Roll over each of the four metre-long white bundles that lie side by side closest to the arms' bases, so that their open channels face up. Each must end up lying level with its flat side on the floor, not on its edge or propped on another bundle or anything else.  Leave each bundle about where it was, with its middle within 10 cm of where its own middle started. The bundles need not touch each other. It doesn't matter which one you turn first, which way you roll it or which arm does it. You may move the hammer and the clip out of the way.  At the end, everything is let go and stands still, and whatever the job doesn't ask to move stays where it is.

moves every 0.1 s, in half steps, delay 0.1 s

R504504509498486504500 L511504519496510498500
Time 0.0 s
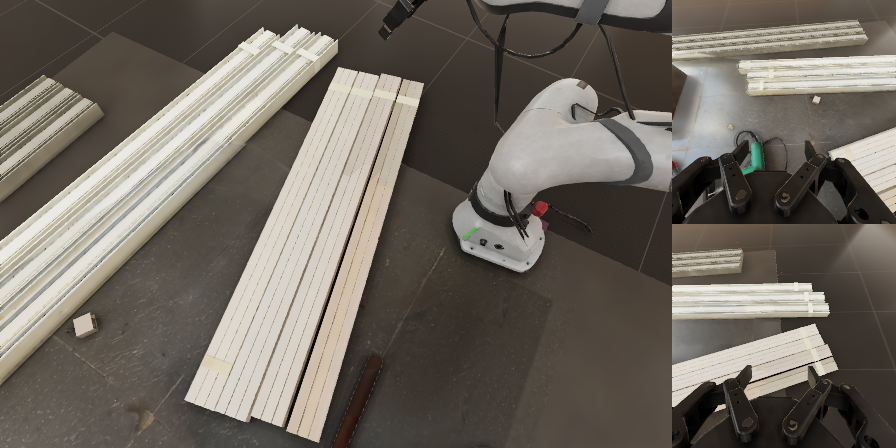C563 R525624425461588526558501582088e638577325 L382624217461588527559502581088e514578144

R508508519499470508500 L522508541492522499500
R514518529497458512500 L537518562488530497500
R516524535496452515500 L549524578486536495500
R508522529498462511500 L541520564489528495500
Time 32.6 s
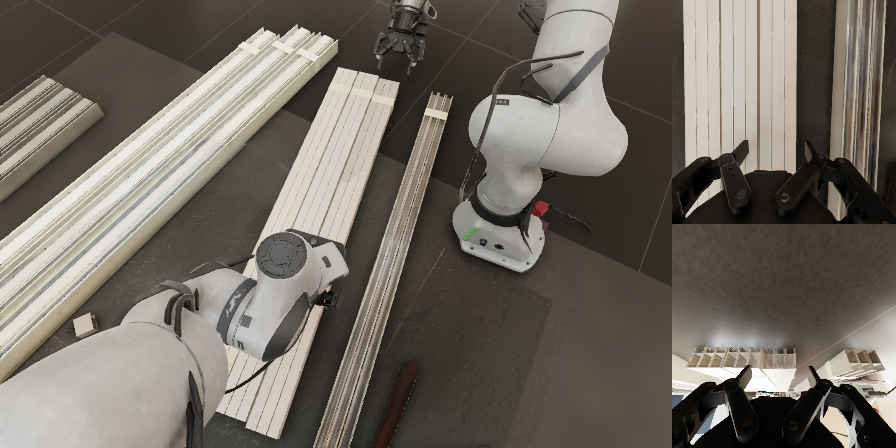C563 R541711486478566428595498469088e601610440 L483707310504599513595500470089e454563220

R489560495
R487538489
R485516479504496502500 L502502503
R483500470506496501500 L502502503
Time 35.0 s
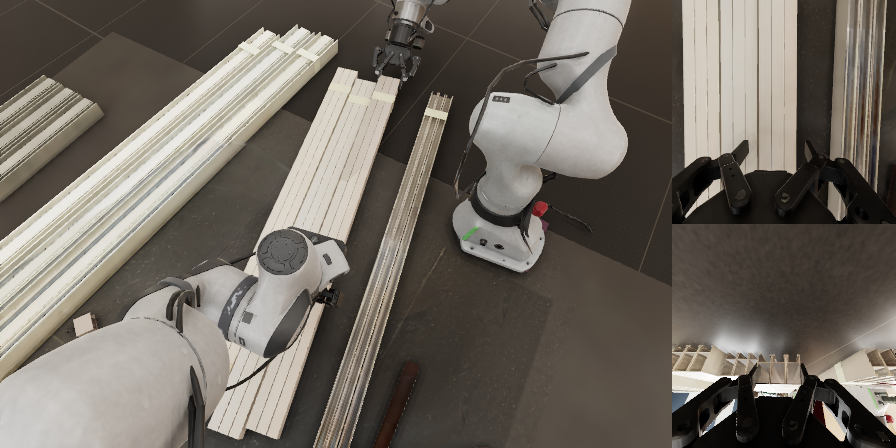C563 R537712477475565428595500467064e605605437 L484707311504599513595500470089e454564221

R505382466473496510490
R507394465471498511490
R515394459467500512490 L503500500
R519392454461500514490
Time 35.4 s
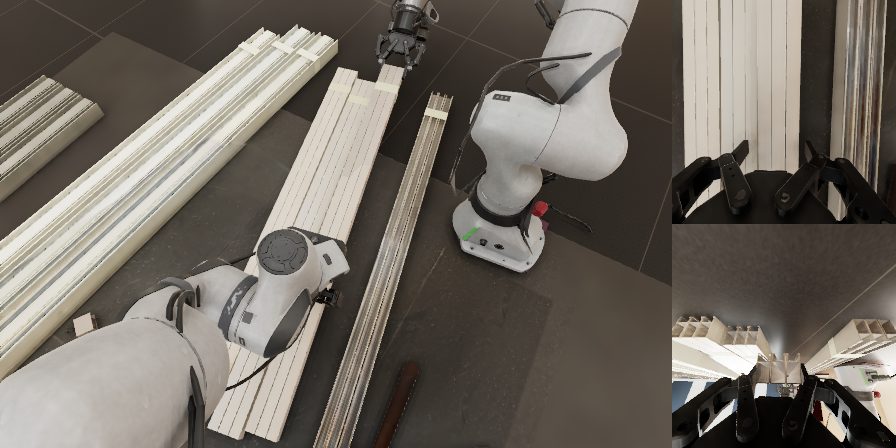C563 R538699474474557422595499468064e607603436 L484707311504599513595500470089e454564221

R514408461467500512490
R517416463463500514490 L514500495
R521422460460500516490 L524500492500502500500
R525432460454498518490 L536500489
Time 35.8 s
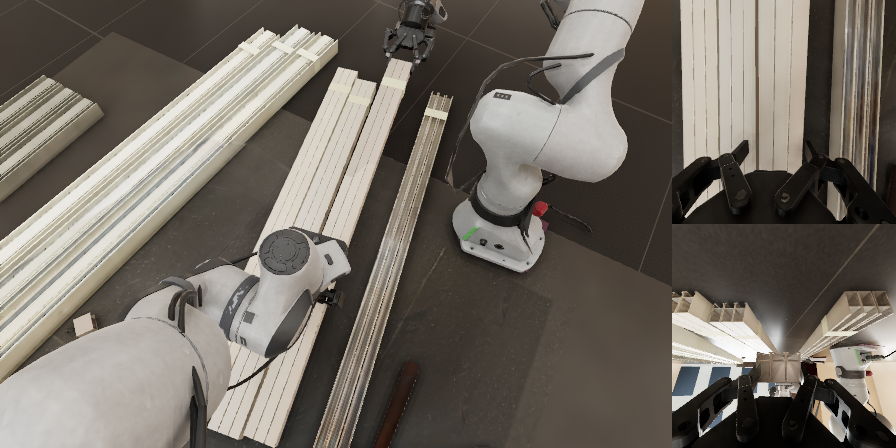C563 R542690469471545415594499467064e610604436 L485707311504599513595500469089e455564221

R530448463451498521490 L541500485
R523462471452496520490 L538500485
R518470477455496520490 L529500486500500500500
R508472487479488550490 L516500488
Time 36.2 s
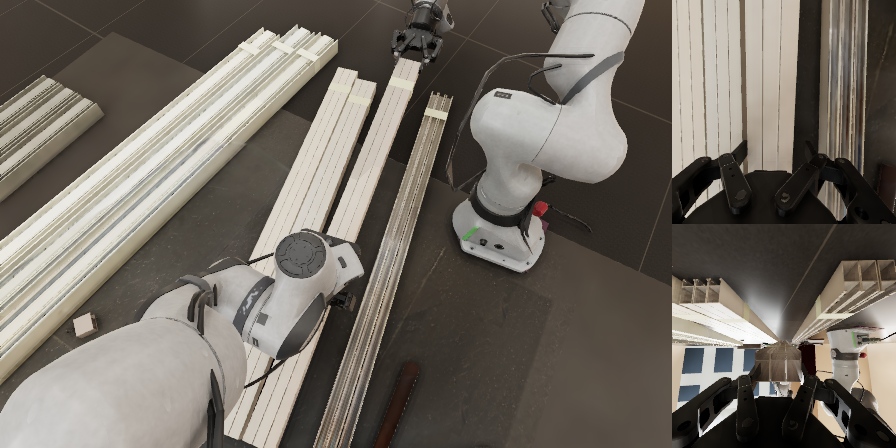C563 R547685464468526409594499466064e613609437 L491707310505599513595500468089e457564222

R503472493501482580490 L504500492
R500470497523476617490e543588501 L500500493
R504468499535472637490e551592495 L498500494
R510472500540472648490 L498500494
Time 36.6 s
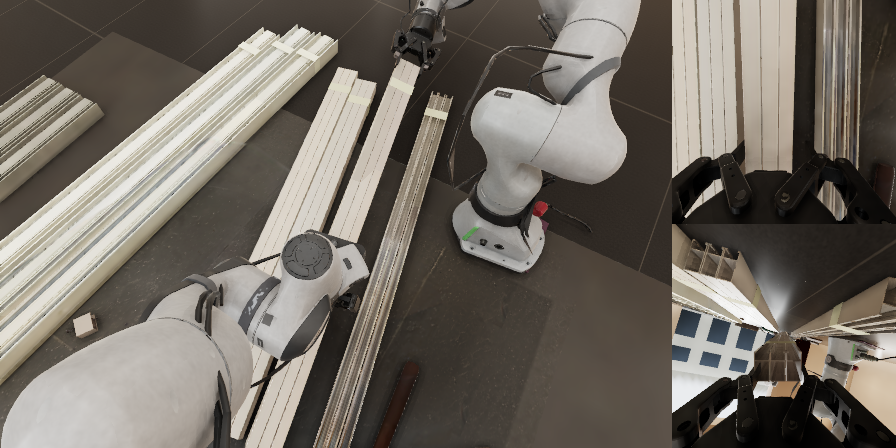C563 R546685463467517407590534474064e616618438 L492707309505599513595500468089e457564222

R517478500544472653490 L498500494
R516484501545472655490 L500500493
R515486504548472655490 L500500493
R514488505549474657490 L500500493
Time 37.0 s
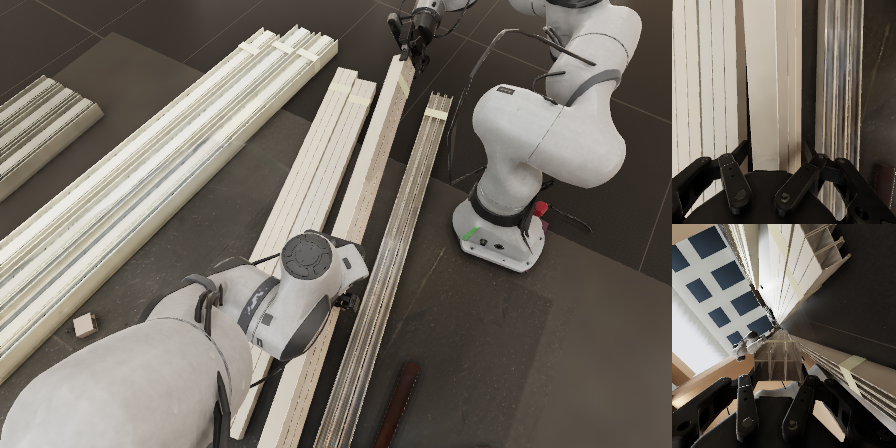C563 R546684462468515407543590500064e623628436 L492707309505599513595500468089e457564222

R510490507549474657490e511566492 L501500494
R510490507549476657490e507558493
R509488509549476657490
R511486509551476660490 L495496504
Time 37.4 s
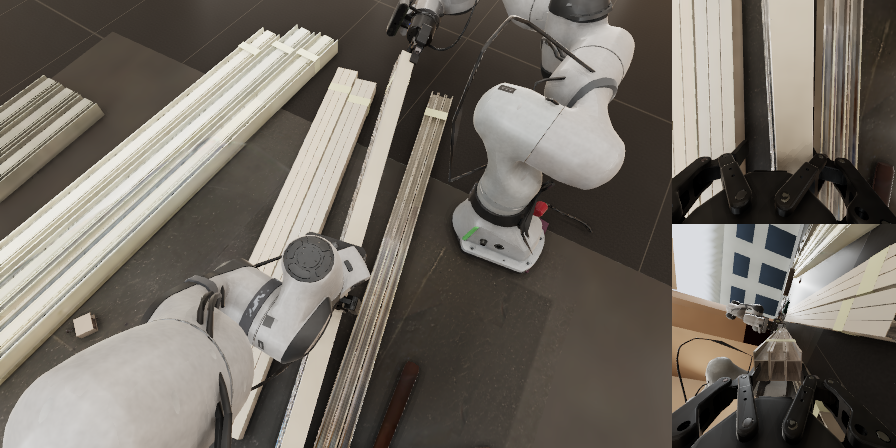C563 R546684462469514406470592524064e625637435 L493708308505599512595499468089e457564222

R514484509551478660490 L490494507
R517486510547480654490e509556489 L489494508
R520486508543480649490e508548487 L489492508
R523492508543482600490 L489492508
